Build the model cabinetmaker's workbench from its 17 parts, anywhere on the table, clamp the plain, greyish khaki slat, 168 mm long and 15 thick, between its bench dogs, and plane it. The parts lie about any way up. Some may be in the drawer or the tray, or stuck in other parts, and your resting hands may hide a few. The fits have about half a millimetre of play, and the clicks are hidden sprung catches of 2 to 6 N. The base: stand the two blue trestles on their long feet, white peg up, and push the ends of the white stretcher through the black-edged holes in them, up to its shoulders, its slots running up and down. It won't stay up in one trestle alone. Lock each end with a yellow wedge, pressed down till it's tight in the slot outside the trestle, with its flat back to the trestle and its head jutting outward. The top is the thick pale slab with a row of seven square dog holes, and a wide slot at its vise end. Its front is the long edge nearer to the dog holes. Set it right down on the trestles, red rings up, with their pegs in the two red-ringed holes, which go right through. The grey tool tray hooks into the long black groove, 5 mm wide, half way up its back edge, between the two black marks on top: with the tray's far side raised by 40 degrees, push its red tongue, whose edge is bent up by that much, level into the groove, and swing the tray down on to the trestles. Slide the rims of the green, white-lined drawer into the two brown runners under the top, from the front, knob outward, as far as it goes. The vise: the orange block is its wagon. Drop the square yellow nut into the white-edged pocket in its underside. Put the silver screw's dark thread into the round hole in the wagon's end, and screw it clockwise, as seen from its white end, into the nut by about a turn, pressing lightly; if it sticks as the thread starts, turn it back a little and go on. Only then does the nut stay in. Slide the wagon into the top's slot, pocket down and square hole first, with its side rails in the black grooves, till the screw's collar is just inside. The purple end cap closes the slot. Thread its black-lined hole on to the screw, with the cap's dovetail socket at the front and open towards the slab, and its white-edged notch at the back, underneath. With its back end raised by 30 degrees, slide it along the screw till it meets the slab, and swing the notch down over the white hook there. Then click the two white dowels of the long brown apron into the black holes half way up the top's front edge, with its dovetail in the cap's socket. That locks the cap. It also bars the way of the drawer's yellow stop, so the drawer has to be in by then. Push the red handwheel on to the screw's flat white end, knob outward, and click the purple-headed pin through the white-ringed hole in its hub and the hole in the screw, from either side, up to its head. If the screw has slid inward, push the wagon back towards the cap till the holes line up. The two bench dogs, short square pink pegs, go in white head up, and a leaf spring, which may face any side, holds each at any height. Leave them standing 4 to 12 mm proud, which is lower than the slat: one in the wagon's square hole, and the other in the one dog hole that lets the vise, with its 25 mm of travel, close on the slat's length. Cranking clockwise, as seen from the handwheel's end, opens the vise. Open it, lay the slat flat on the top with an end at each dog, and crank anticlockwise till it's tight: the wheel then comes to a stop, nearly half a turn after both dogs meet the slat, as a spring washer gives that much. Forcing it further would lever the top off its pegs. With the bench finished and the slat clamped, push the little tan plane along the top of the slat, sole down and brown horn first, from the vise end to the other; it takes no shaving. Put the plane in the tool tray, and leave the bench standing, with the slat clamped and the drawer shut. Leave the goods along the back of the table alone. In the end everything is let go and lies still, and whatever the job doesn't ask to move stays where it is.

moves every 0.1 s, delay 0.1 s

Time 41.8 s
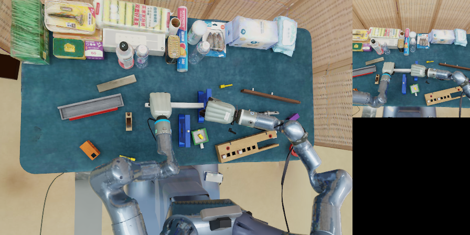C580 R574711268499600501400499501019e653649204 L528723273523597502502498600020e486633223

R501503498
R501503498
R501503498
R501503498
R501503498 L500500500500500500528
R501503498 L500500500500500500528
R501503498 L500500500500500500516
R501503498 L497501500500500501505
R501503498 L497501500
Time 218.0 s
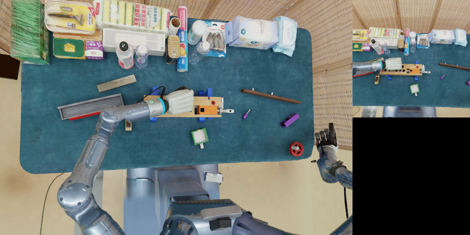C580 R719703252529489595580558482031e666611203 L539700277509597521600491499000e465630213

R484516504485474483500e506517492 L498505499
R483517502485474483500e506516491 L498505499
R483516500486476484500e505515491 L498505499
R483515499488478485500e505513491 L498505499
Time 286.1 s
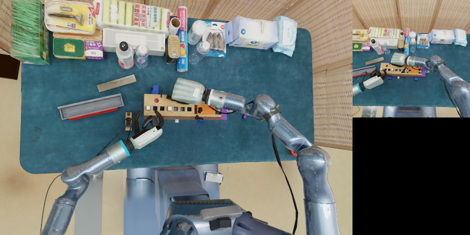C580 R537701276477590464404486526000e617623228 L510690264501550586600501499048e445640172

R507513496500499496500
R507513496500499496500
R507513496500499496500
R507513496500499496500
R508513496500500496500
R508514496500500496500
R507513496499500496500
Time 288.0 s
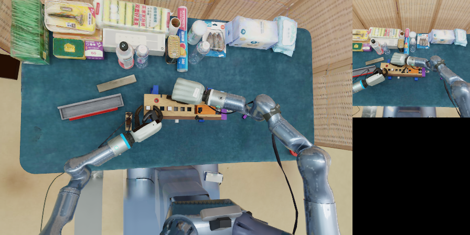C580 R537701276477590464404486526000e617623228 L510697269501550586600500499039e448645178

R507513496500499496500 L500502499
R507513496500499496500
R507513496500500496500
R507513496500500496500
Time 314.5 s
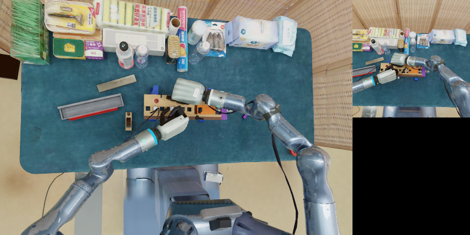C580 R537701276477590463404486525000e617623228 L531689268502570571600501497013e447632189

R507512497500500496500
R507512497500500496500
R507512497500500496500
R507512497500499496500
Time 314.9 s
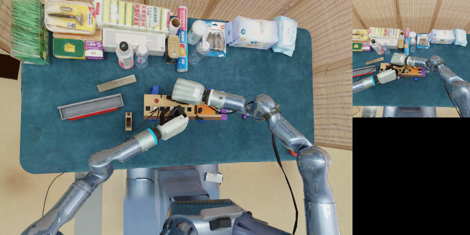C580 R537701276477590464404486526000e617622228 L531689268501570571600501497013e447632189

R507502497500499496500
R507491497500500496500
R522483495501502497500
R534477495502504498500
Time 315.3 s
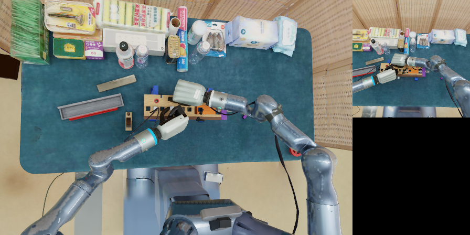C580 R540698273481591464404490525000e623617227 L531689268501570571600501497013e447632189

R549481494502508498500
R555486492503509498500
R559490490502509499500
R558490489502509499500
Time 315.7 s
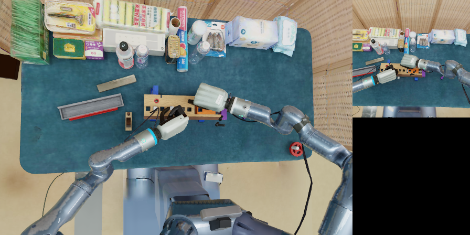C580 R562693270480593470406491534000e642608221 L531689268501570571600501497013e447632189

R558491489502509498500 L508499500
R558492489502509498500e544492464 L517497499
R558492489503508498500e540493462 L532493498
R559493489503508497500 L540492499
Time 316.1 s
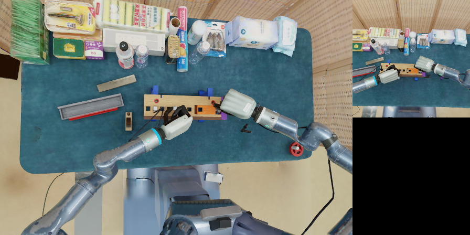C580 R582690266478594475410491544000e658604210 L535688268501570571600501498013e448633191

R558492489503508498500 L546491499
R558492489503508498500 L548491499
R558493489503508498500 L543496499500499500492
R558493488504507498500 L537501499
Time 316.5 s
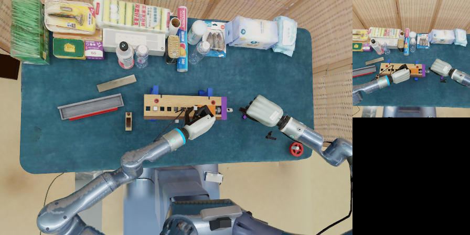C580 R606688262479596481416492553000e668599196 L554684268501570571600501498013e454638199

R558493488503507498500 L519511500
R558493488503508498500 L506517500
R559493489503508497500e508494470 L499514501
R559494488503508497500e507497472 L501504498
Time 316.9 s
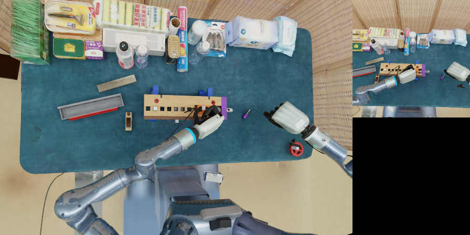C580 R630685257479597488422491562000e673595184 L561689268500570571600501499013e460645202

R559493489504508497500 L502499498
R558493488503508498500
R552494489503507498500
R546495490503506498500
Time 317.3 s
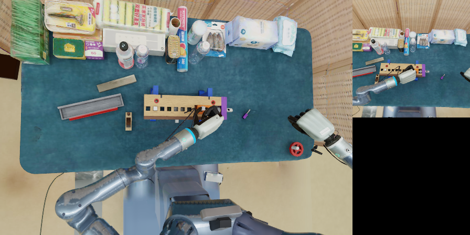C580 R656682253481598496430490571000e675595174 L561689268500570571600501499013e460645201

R533496493502504499500
R524498494501503499500
R511499497
R504500498
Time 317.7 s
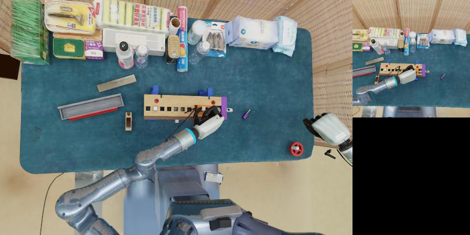C580 R666681251483599499433489573000e676595172 L561689268500570571600501499013e460645201

hold
hold
hold
L501505500
L503509500
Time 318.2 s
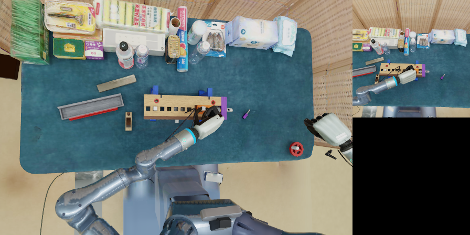C580 R667681250483598499433489573000e676595172 L562689268501570571600501498013e460646201

L501507501
L500502501
hold
hold
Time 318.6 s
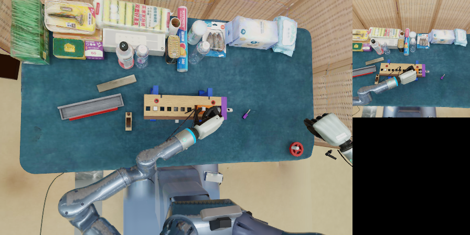C580 R667681250483598499433489573000e676595172 L562691268501570571600501498013e461647201

L500503500
L500504500
L500505500
L499505500
L499506500
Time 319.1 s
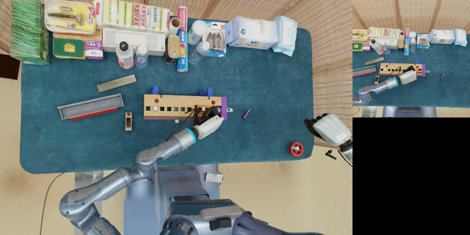C580 R667681250483598499433489573000e676595172 L562692268501570572600501498013e462648201

L500500500
L500500500500500500492
hold
hold
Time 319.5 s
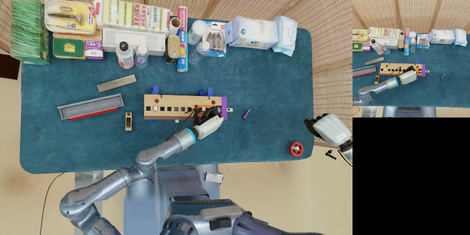C580 R667681250483598499433489573000e676595172 L562692268501569572600500498013e462648200

hold
L500502500
L500504500
L499506500
L500500500
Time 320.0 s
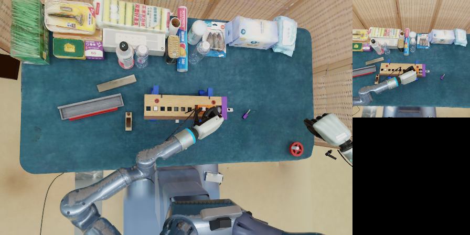C580 R667681250483598499433489573000e676595172 L563692268502569573600500497013e462649200

L500500500500500500492
hold
hold
hold
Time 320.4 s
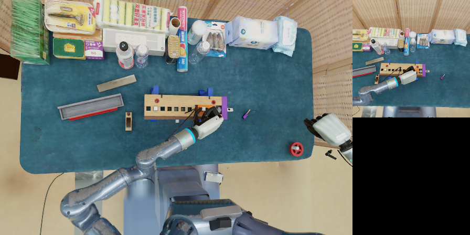C580 R667681250483598499433489573000e676595172 L562692268502569572600500497013e462649200

hold
L500498500
L500496500
L500496500499499500492
L499497501499498500492
L499498502
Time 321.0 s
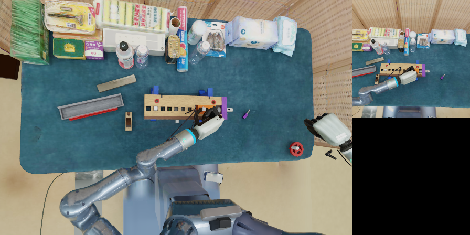C580 R667681250483598499433489573000e676595172 L562692268501569572600500498013e462649200

hold
hold
hold
L500502501
L500505501
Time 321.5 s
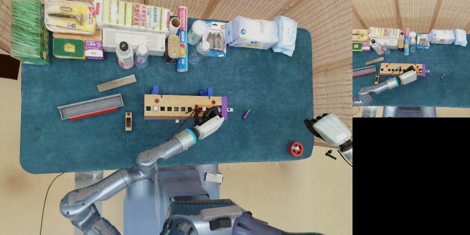C580 R667681250483598499433489573000e676595172 L562692268501569572600500499013e462649200

L500504500
L500505500
L500500500
L500500500
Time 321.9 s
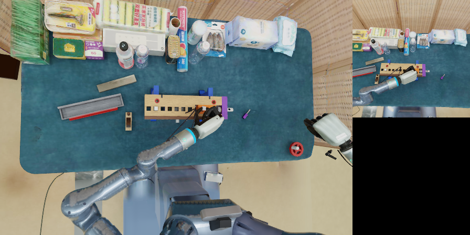C580 R667681250483598499433489573000e676595172 L563692268501569572600500499013e462650200

hold
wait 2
L500502500
L500504500
L500506500
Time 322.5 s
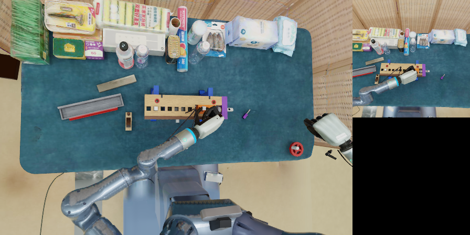C580 R667681250483598499433489573000e676595172 L563692268501569572600500499013e462650200

L500500500
L500500500500500500492
hold
hold
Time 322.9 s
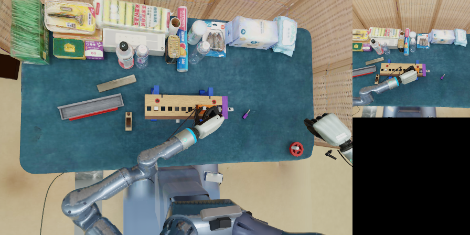C580 R667681250483598499433489573000e676595172 L563692268501569572600500499013e462650200

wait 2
L500499500
L500497500
L500497500
L500497501500499501492
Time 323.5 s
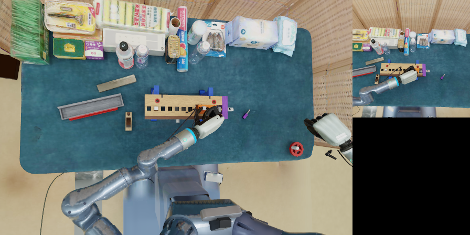C580 R667681250483598499433489573000e676595172 L563692268501569573600500498013e462650200

L500498501
L500498501
hold
hold
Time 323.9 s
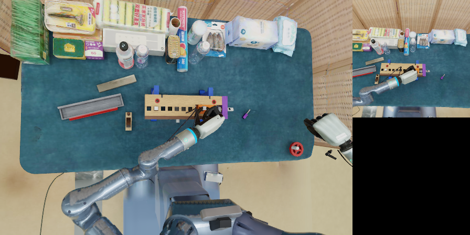C580 R667681250483598499433489573000e676595172 L563692269500569572600501499013e462649200

hold
L500502500
L500505500
L500505500
L500506499
L500500500
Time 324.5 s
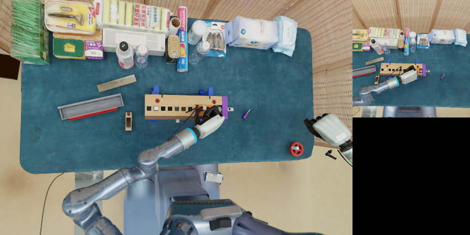C580 R667681250483598499433489573000e676595172 L563692269501568573600500499013e463650200

L500500500500500500492
hold
hold
hold
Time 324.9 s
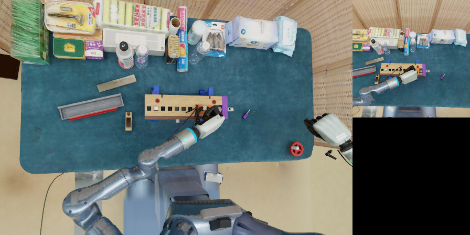C580 R667681250483598499433489573000e676595172 L563692269501568573600500499013e463650200

L500502500
L500504500
L500505500
L500500500
L500500500500500500492
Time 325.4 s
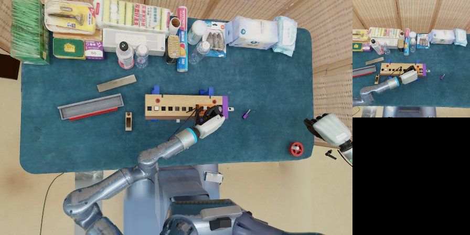C580 R667681250483598499433489573000e676595172 L563692269501568574600500499013e463651200

hold
hold
hold
hold
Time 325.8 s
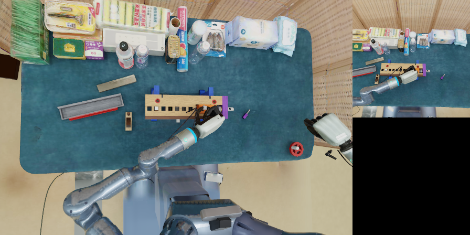C580 R667681250483598499433489573000e676595172 L563692269501568574600500499013e463651200

L500499500
L500497500
L499497498
L499498496499499500492
L499500498
hold
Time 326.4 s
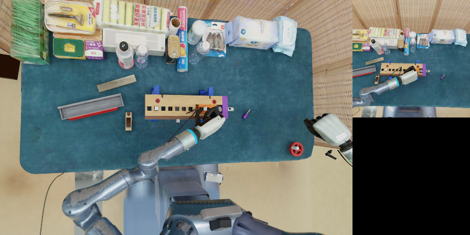C580 R667681250483598499433489573000e676595172 L563691268501568573600500499013e463650200

hold
hold
L499502500
L499505500
L500504500
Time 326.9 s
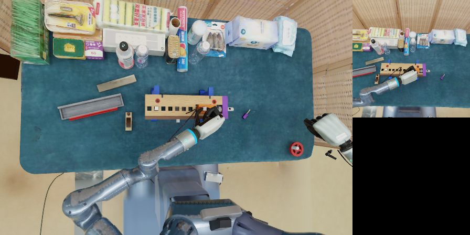C580 R667681250483598499433489573000e676595172 L563692268500569573600500500013e463651199

L501504499
L501505499
L501505499
hold
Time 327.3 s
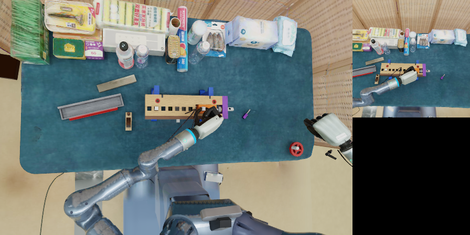C580 R667681250483598499433489573000e676595172 L563694268500569573600500500013e463652198

hold
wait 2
L500502500
L500504500
L500506500
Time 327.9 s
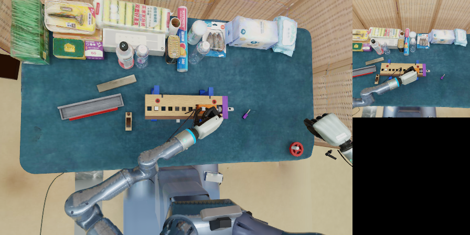C580 R667681250483598499433489573000e676595172 L563695268500568573600500500013e463653198

L500506500
L500507500
L500508500
L499510499
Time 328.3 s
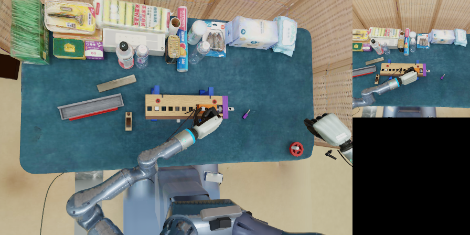C580 R667681250483598499433489573000e676595172 L563696268501568574600499499013e464654197

L498511499
L498511499
L498511499
L498510499498498502492
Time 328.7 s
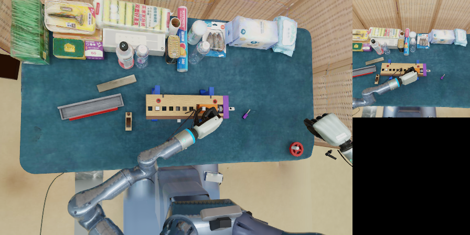C580 R667681250483598499433489573000e676595172 L564697269502567575600499499013e465655197

L497510499498498502492
L497509499
L497509499
L497509499
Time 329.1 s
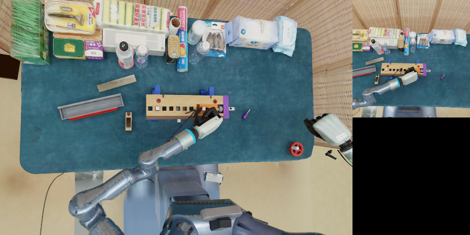C580 R667681250483598499433489573000e676595172 L564697269501567575600499499013e465656197

L497508499
L497508499
L497507499
L498507499
L498505499
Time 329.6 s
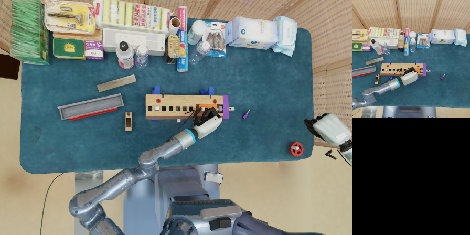C580 R667681250483598499433489573000e676595172 L564698268500567574600500500013e465656197

L498504499
L499503499
L499503499
L499502500500500500516
L500501500500500500516
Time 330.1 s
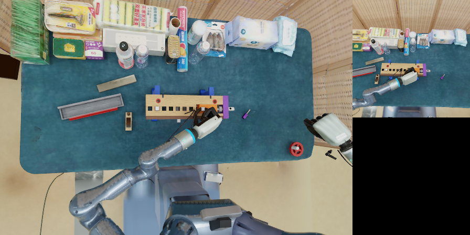C580 R667681250483598499433489573000e676595172 L564698268500567574600500500013e465656197

L500501500500500500511
hold
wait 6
L499489495
L499479490
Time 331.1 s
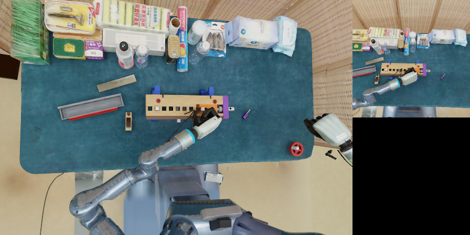C580 R667681250483598499433489573000e676595172 L563698267500567574600500500016e465656196

L500486493
L498498499
L498502501
hold
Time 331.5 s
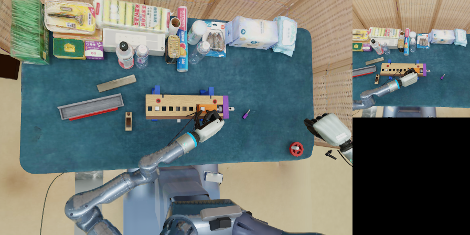C580 R667681250483598499433489573000e676595172 L564694266500567574600500500016e463654197

hold
hold
L500495497493499500479
L500489495486497499479
L501491500479496499500
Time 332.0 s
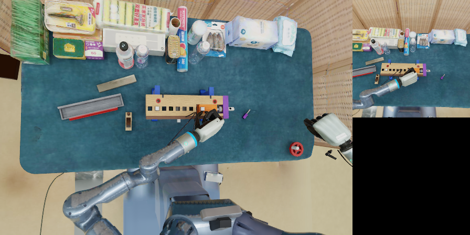C580 R667681250483598499433489573000e676595172 L563693265500573569600499501004e463649200

L501499505472495499500
L500502508470495499500
L501503507470495499500
L502502507473496499500
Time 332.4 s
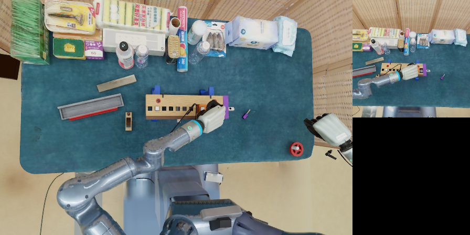C580 R667681250483598499433489573000e676595172 L563693267498596527599499511000e469625216

L503502506475497498500
L503506503483499499500
L502511501492500500500
L502509498496501500500
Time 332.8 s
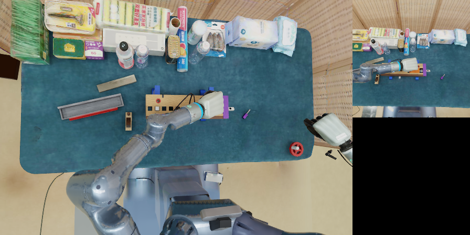C580 R667681250483598499433489573000e676595172 L564695270499600503599500516000e481607224

L501503498
hold
hold
hold
